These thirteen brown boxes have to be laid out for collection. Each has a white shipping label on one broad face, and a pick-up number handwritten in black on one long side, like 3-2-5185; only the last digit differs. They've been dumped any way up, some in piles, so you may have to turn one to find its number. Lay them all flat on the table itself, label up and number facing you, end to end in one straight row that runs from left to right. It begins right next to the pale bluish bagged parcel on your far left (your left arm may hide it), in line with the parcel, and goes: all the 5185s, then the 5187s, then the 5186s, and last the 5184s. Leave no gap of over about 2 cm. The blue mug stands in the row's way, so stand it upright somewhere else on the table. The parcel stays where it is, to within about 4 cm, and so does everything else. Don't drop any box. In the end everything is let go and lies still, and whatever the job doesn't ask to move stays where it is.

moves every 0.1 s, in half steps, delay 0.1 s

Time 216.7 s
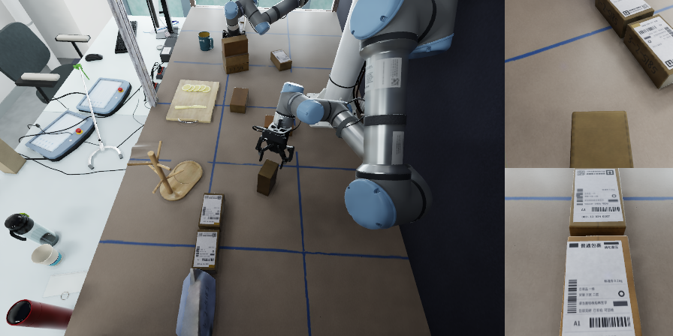C556 R475735662502587550600500495088 L519717399478587455410500543087

L510456521
L508464517
L505472514
L505482508
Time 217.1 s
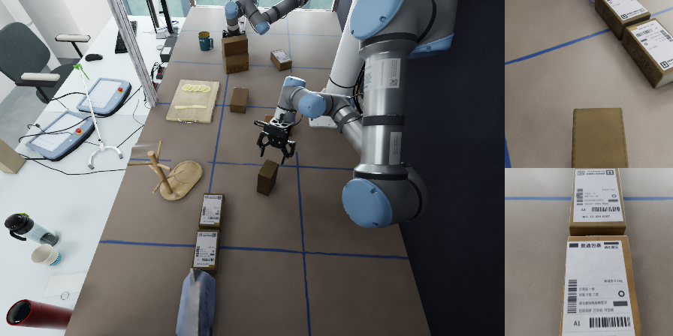C556 R475735662502587550600500495088 L520713401478587455410500543087

L503488506
L502492502
L502494502
hold
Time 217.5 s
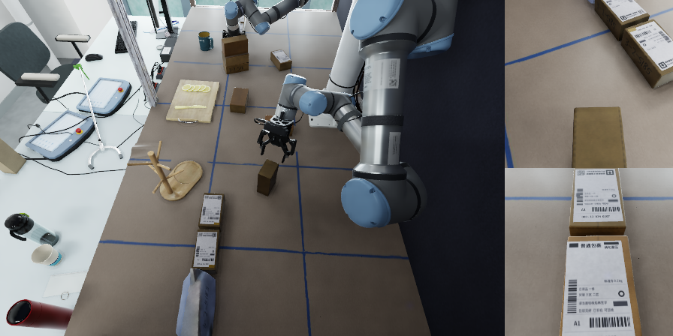C556 R475735662502587550600500495088 L520712402478587455410500543087

hold
hold
hold
hold
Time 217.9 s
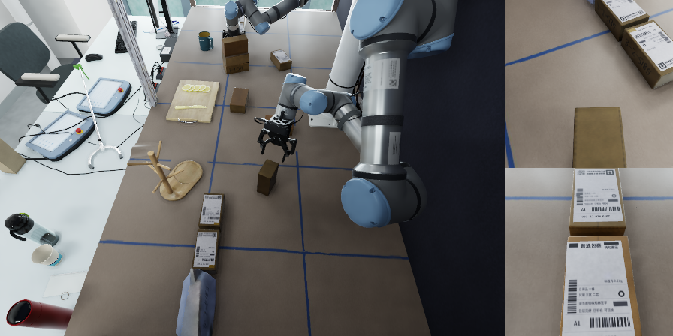C556 R475735662502587550600500495088 L521711402479587455410500543087

hold
L500514500500490496500
L502540504499466490500
L503568514494432482500
L499580534492396477500
L494570565487372475500
L489546588486366477500
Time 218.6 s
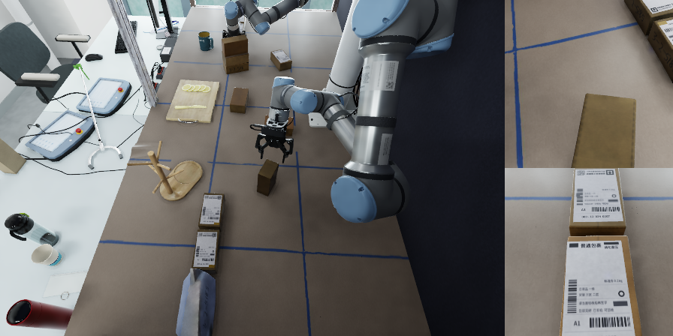C556 R475735662502587550600500495088 L521720404500587450401508514087

L485522590488384483500
L487504570491418489500
L489498547493450493500
L492496525496474496500
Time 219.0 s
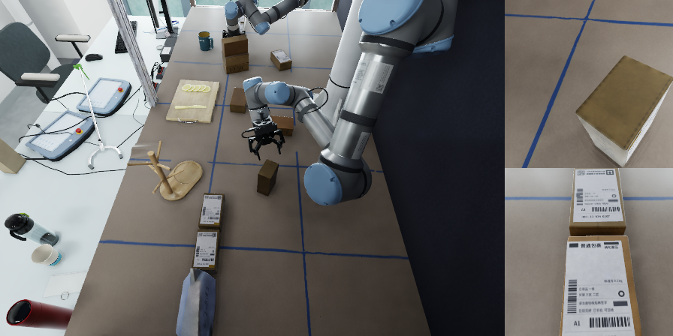C556 R475735662502587550600500495088 L520723413526584452405514473087

L495498511498486498500
L496498504498494500500
hold
hold
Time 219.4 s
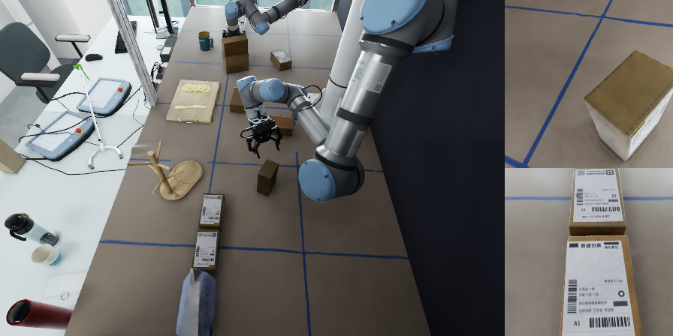C556 R475735662502587550600500495088 L520722416531583453408515464087

hold
hold
L495504492498496498500
L486508477489486495500
L472514457477468488500
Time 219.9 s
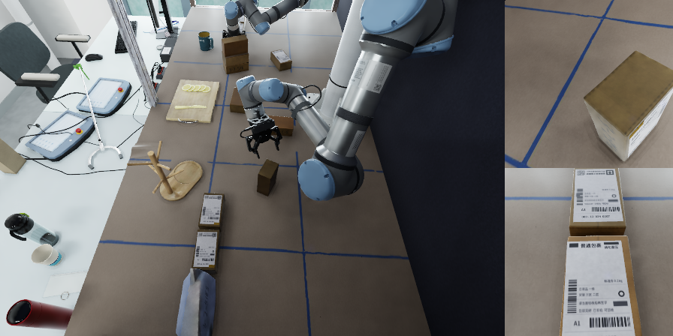C556 R475735662502587550600500495088 L519723415532582453408515463087

L460512440464450484500
L448504427451430477500
L444490425445418473500
L443474431443410474500
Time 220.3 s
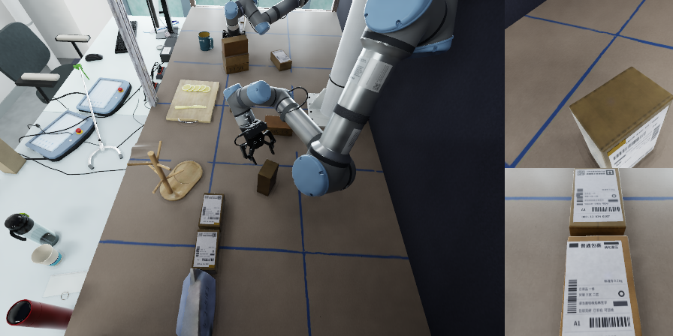C556 R475735662502587550600500495088 L514724407549571450420513441087

L446460447445410475500
L454454462452418479500
L466458477464436484500
L477470488477458488500
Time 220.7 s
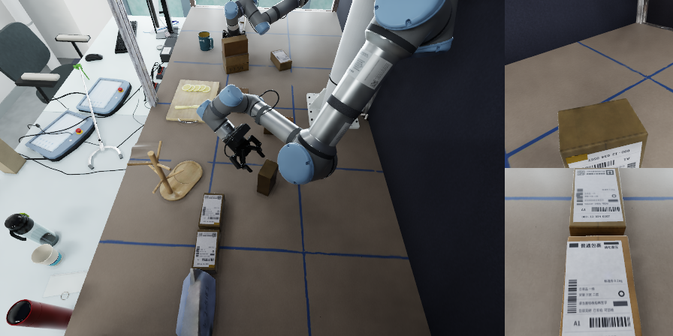C556 R475735662502587550600500495088 L508720401572554458448504415087

L487482495487476493500
L494490499494488497500
L496496498498494498500
hold
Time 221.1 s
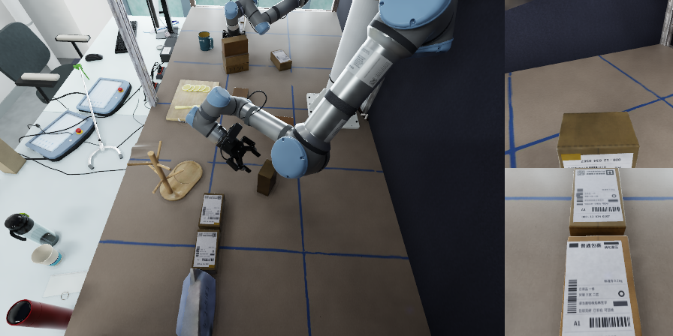C556 R475735662502587550600500495088 L506717400578550462457500410087

hold
hold
hold
hold
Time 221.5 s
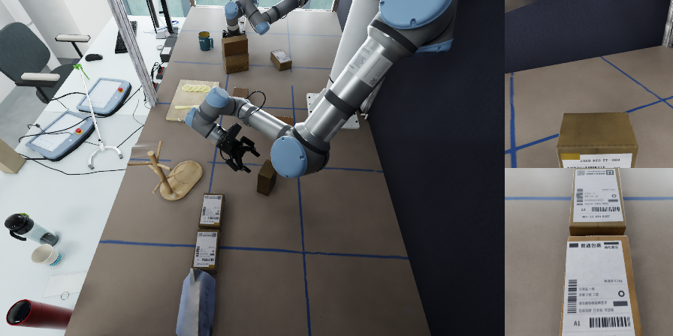C556 R475735662502587550600500495088 L506717400578550463457500410087

hold
L508504499492514503500
L514508499487528507500
L520512500481540510500
L526516499477548510500
L530520495483540510500
L533522491487528507500
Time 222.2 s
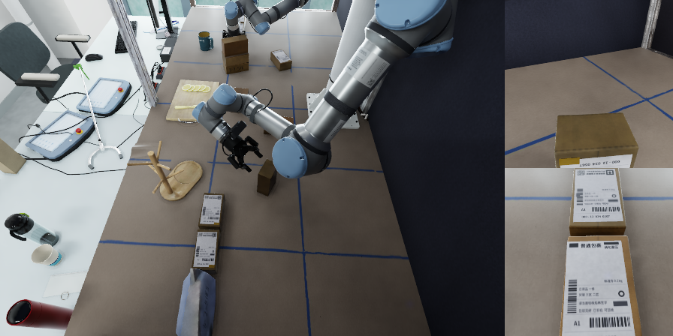C556 R475735662502587550600500495088 L508719400569549447443491418087

L531520489492516505500
L522516482496508502500
L512512477
L508510479504496498500
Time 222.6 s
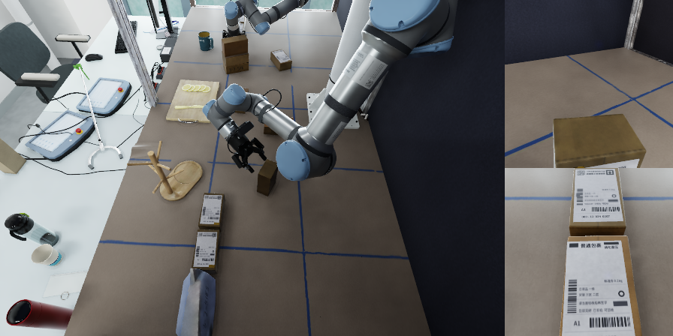C556 R475735662502587550600500495088 L511721398565549441438488422087

L508510483508488495500
L515512486513478493500
L519514486515468492500
L523514488515470492500
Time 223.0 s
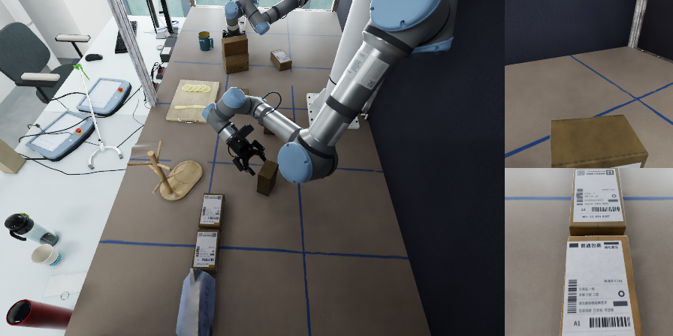C556 R475735662502587550600500495088 L512722396569549447443492419087

L525514489511474493500
L525514491510478495500
L525514491508482495500
L523514492506486497500
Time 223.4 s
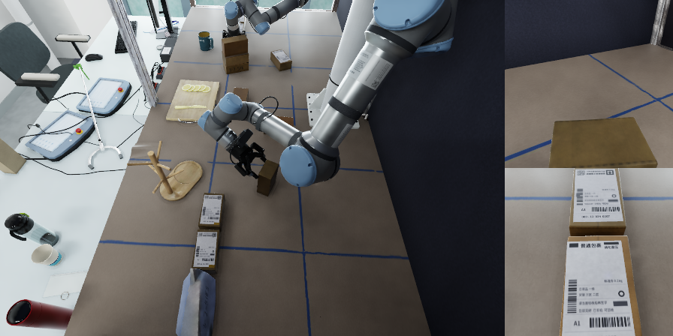C556 R475735662502587550600500495088 L515724395575550457452498412087

L521514490504492498500
L515510492
L509506493
L506502497500500500460
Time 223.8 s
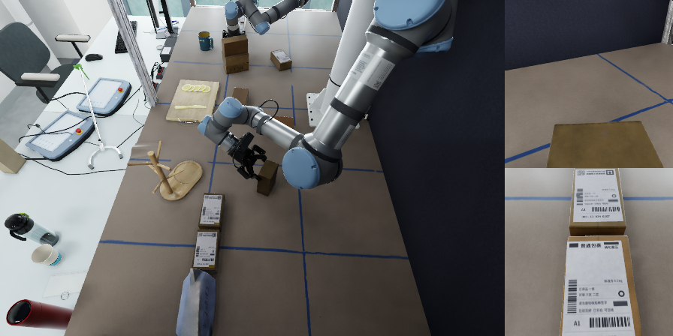C556 R475735662502587550600500495088 L517725394577550461455500411087

L504500498500500500460
L504496500500500500460
L504494500
L502482500500500500460
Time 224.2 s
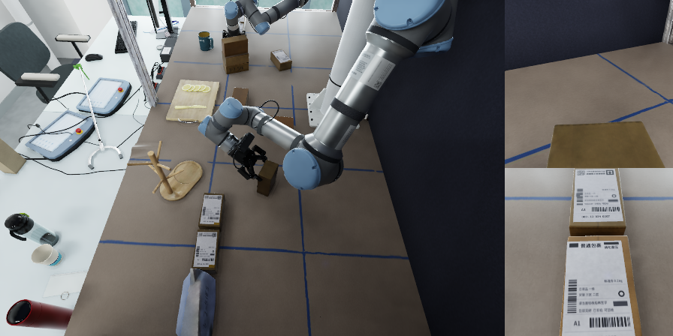C556 R475735662502587550600500495088 L517725394577550461455500411085

L502472500500500500460
L500462500500500500460
L500454498
L498460498
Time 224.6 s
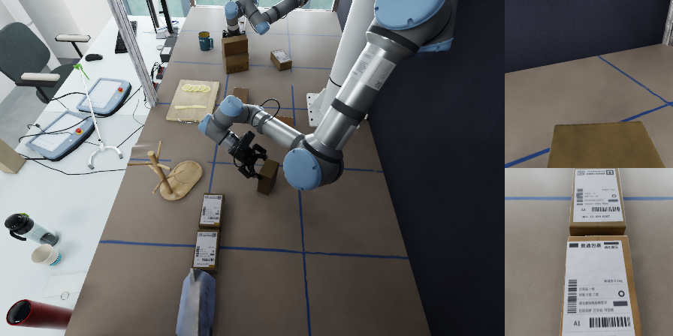C556 R475735662502587550600500495088 L518722394577550461455500411085

L500470498
L498480498
L498488498
L498494498
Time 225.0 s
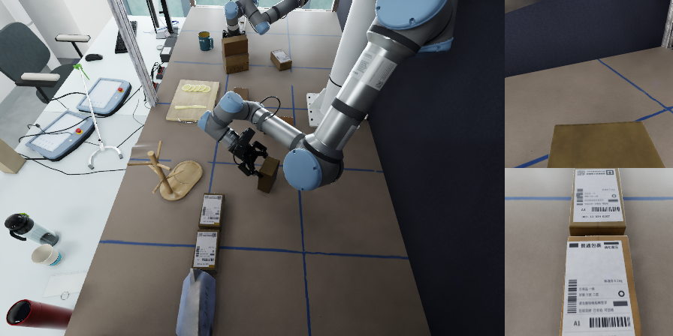C556 R475735662502587550600500495088 L518718394577550461455500411085

L498496500
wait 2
L496500496502500504490
L487506487507504511490
L476512476517506524490
L463514468526510542490
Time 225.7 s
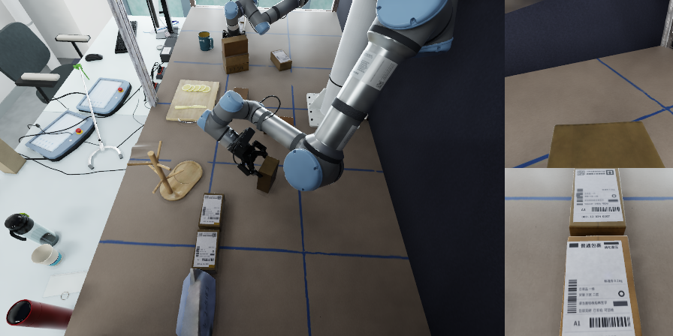C556 R475735662502587550600500495088 L517718393575553461454500411085

L450506465538512555490
L445488471545516568490
L444464486552516575490
L450436501554518577490
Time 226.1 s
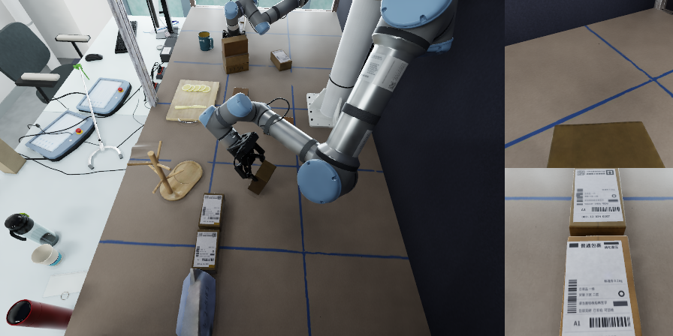C556 R475735662502587550600500495088 L510719389558575467449502414085

L460410518554518575490
L473396531551516569490
L485394536544514558490
L495412533534510543490
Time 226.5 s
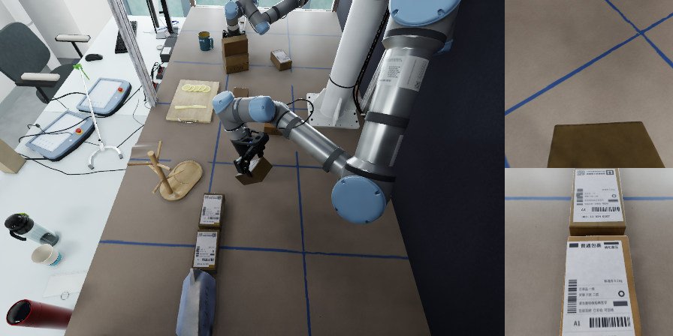C556 R475735662502587550600500495088 L505708391530594483442504419085

L500438524523506528490
L502462516514504517490
L501480510507502507490
L500492504
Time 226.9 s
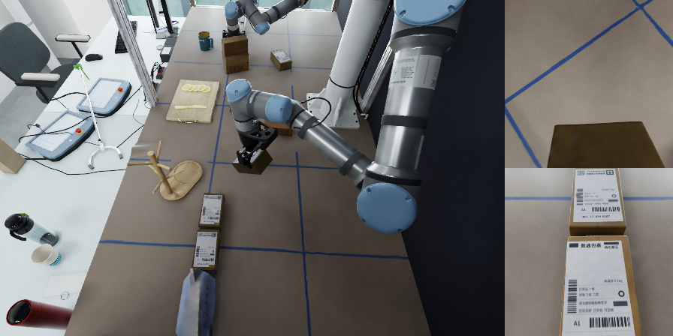C556 R475735662502587550600500495088 L505701393519598491439504421085

L502496502
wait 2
L498504502502502502490
L486510505504504502490
L471522509506508503490
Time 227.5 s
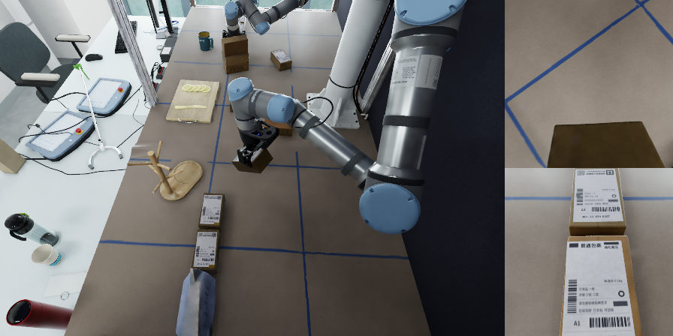C556 R475735662502587550600500495088 L505700394518598492438505421085

L451536513511512505490
L432548519517516506490
L414560523521522508490
L400570524525526510490
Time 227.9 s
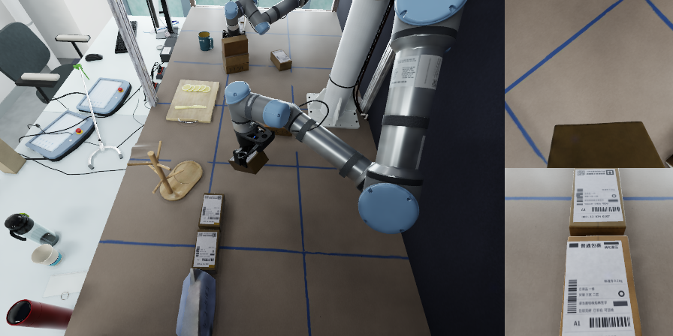C556 R475735662502587550600500495088 L499705396515599497434507425085

L388578525529532511490
L382582524531536513490
L380586522534540515490
L381586516536542516490
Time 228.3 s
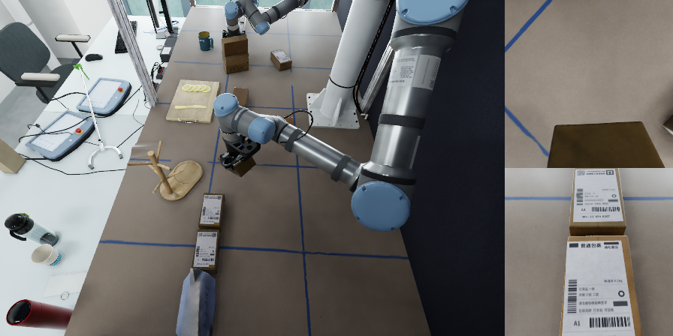C556 R475735662502587550600500495088 L486714399510599507424513436085

L385586512536544518490
L394582505536548520490
L403578498536548520490
L417572490536550522490
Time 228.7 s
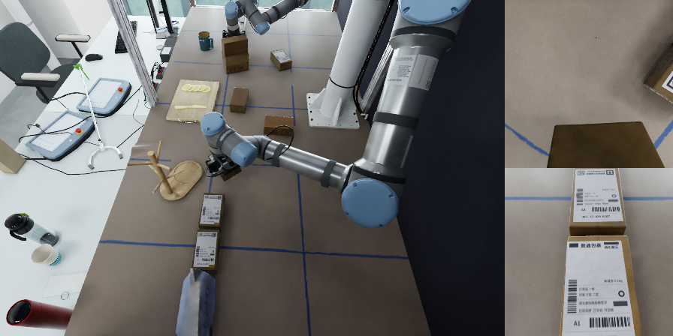C556 R475735662502587550600500495088 L472724401505598521412515454085

L428566483534550523490
L443558478532550521490
L455552472530548521490
L469544469528546521490
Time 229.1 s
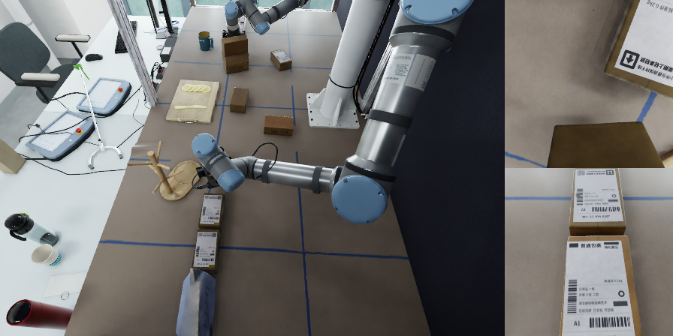C556 R475735662502587550600500495088 L464732399502594534404511475085

L479538468526544519490
L489532467524540518490
L495526468520536516490
L499520472518530514490
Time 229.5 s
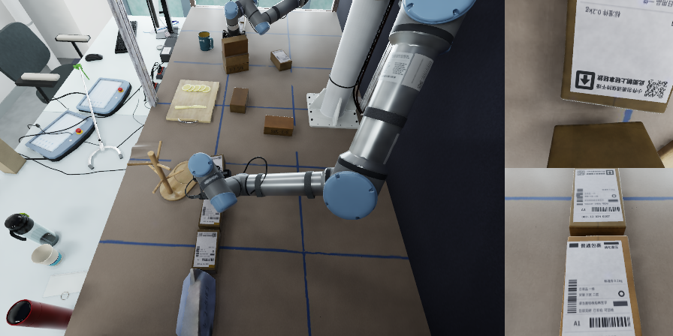C556 R475735662502587550600500495088 L461737395502590544400505494085

L502514476513524511490
L502510482509516509490
L503506488507510505490
L501504494502506504490
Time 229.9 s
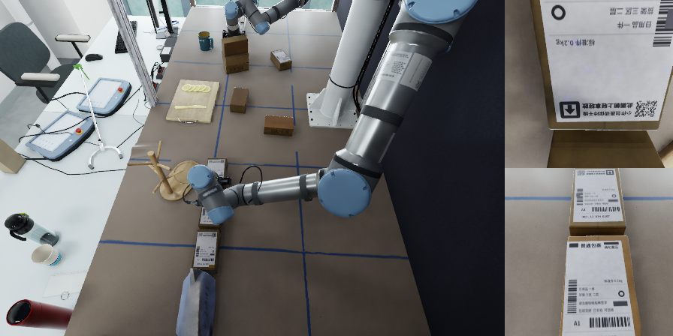C556 R475735662502587550600500495088 L462738392502587549400501504085

hold
hold
hold
hold
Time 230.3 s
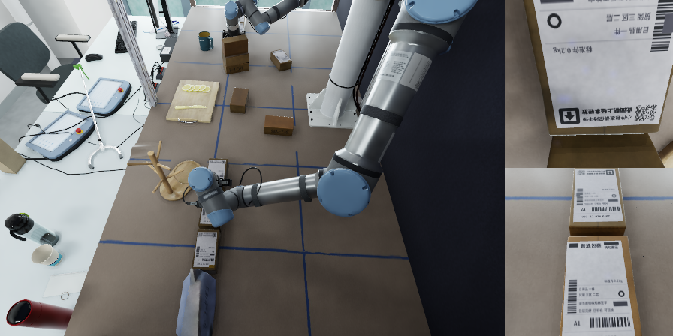C556 R475735662502587550600500495088 L462738392502587549400500505085

L498514500
L498526500
L498532500
L500536502
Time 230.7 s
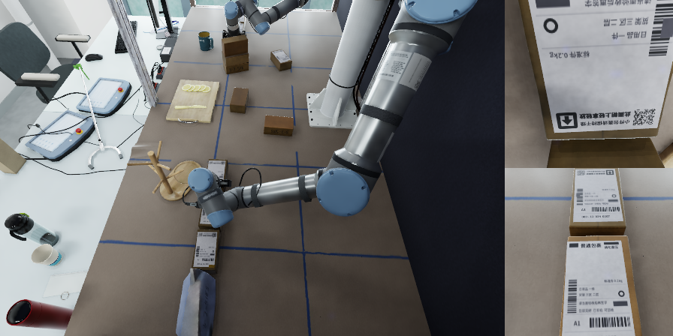C556 R475735662502587550600500495088 L461740391502587549400499505085

L502536504
L502532504
L502528504
L502520504
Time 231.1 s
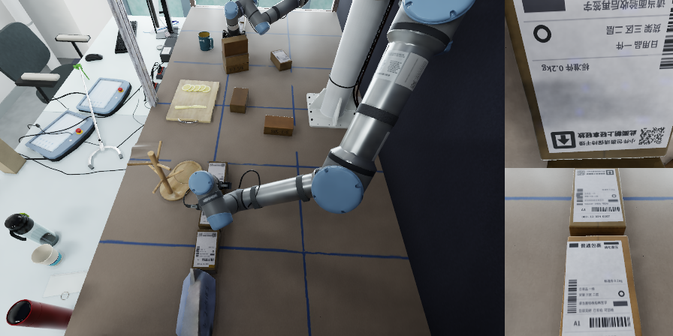C556 R475735662502587550600500495088 L461743391502587549400499505085

L502514504
L502508504500500498514
L502504502
hold
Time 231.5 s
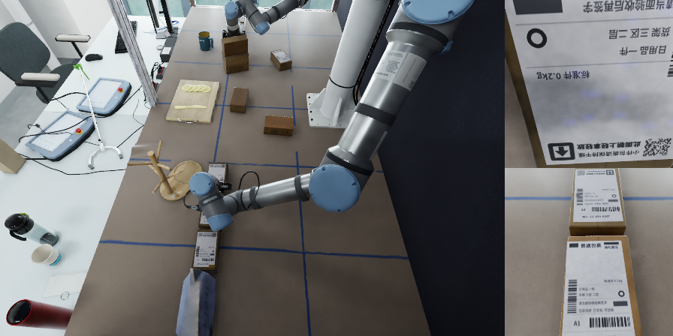C556 R475735662502587550600500495088 L461745391502587549400499505085

hold
L504490496
L501480490
L500468484
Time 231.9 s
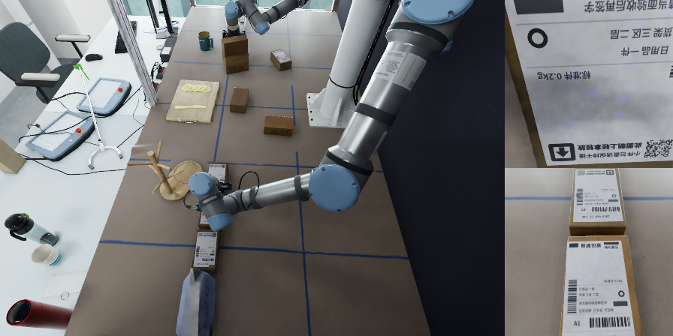C556 R475735662502587550600500495088 L462745392503587549400500505087

L498460478
L497456474
L497454474
L497454472
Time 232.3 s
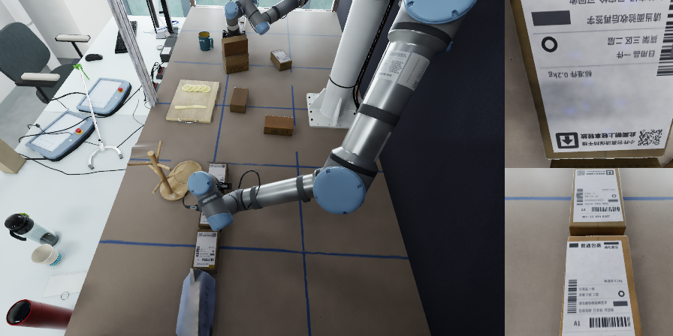C556 R475735662502587550600500495088 L462741389503587549400501505087

L497452472
L498464478
L498474484
L499484490
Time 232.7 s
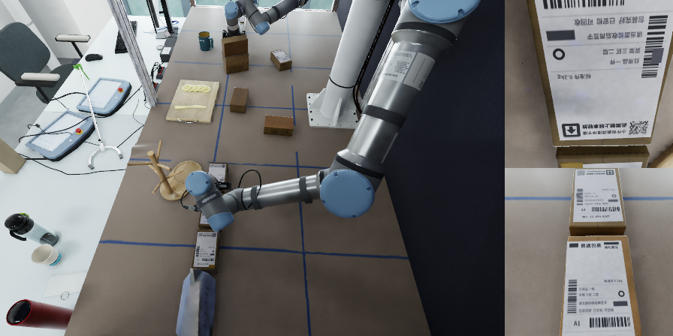C556 R475735662502587550600500495088 L461736387503587549400501505087

L499490494
L500494496
L498496496
L498498498
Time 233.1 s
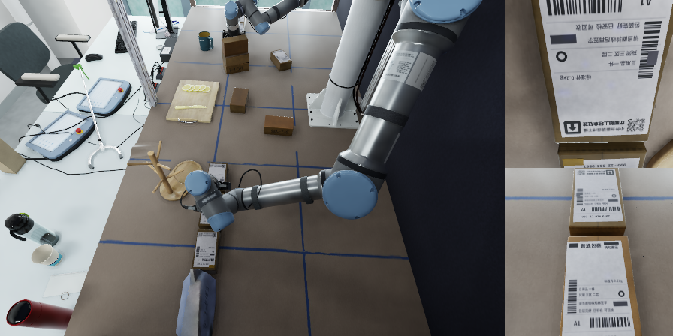C556 R475735662502587550600500495088 L461735386503587549400500505087

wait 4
R508494495494506505500
R530476479479518514500
R560444456458534526500
R593406430439550536500
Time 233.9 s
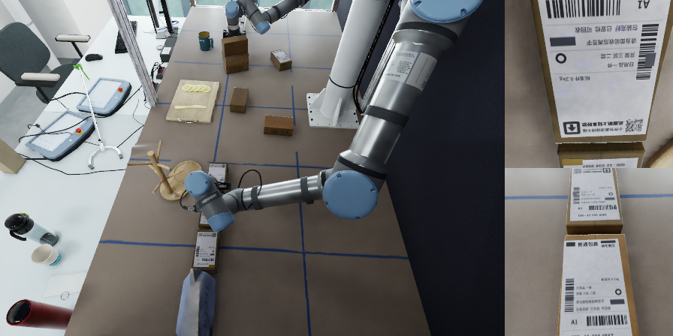C556 R477734661501589545600503491088 L461735386503587549400500505087

R622370409425560538500
R635352402425560534500
R620364414436550525500
R588398437455534515500
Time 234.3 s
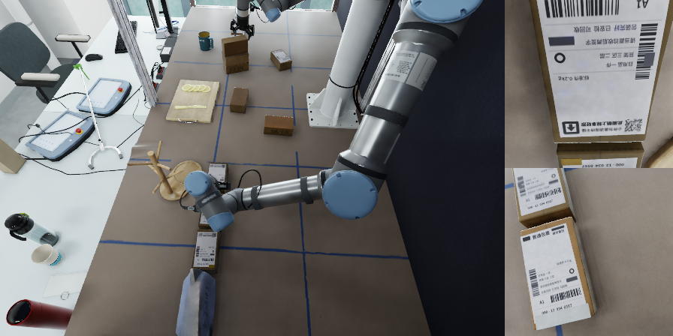C556 R491719650494598518593512465088 L461735386503587549400500505087

R554434460473520507500
R530464479484510504500
R515482488492506501500
R506490495
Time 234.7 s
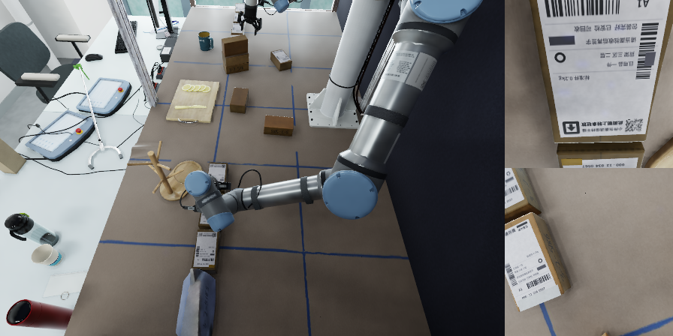C556 R498712646492599507589510456088 L461735386503587549400500505087

R502494498
hold
hold
hold
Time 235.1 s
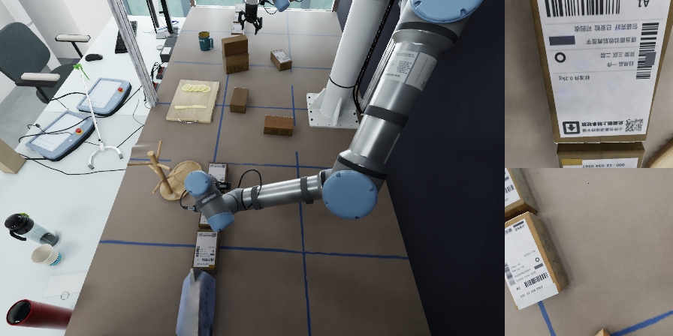C556 R498711645492600506589509455088 L461735386503587549400500505087

hold
R498502500500500502500
R496506498501502506500
R493510493499508512500
R491514487498514520500
R488514479495520529500
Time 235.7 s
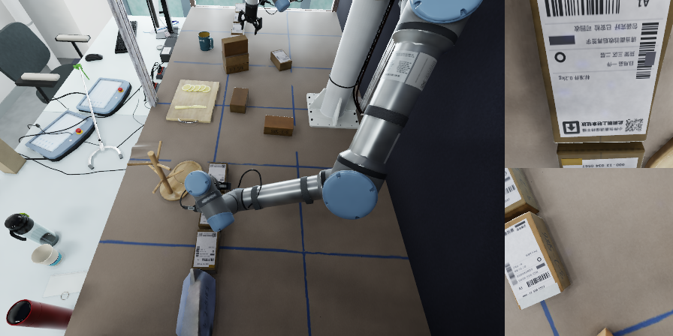C556 R497712645489599506588512453088 L461735386503587549400500505087

R485512469490528537500
R484508459484534542500
R485500451475538547500
R486492443467542550500
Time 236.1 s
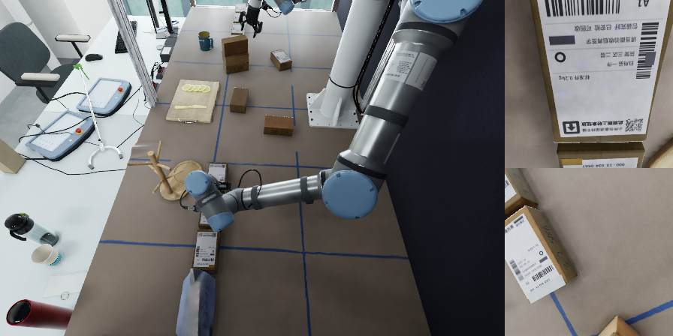C556 R495713641474597504578523443088 L461735386503587549400500505087

R492480437459546550500
R495468432451548549500
R501458430442548546500
R507448431438546542500
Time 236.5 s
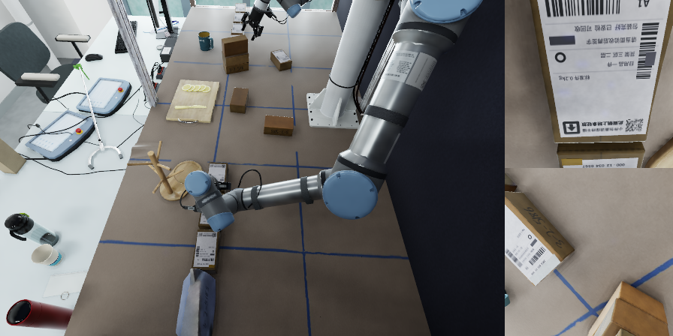C556 R494711634454589495560527425088 L461735386503587549400500505087

R512442435435544537500
R516440442437540530500
R517442452442534524500
R516450462450528519500
